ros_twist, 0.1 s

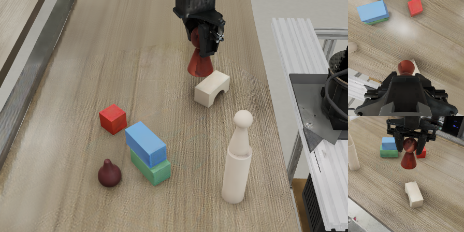R 239 -4 135, 0 1 -100, 44 -90 -1, 30. Camera 266 493 460, 2 -72 -69, -100 -2 0

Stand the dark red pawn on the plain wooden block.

twist: {linear: {x: -0.046, y: -0.074, z: -0.049}, angular: {x: -0.01, y: -0.04, z: 0.02}}
gripper: {position: 0.023}
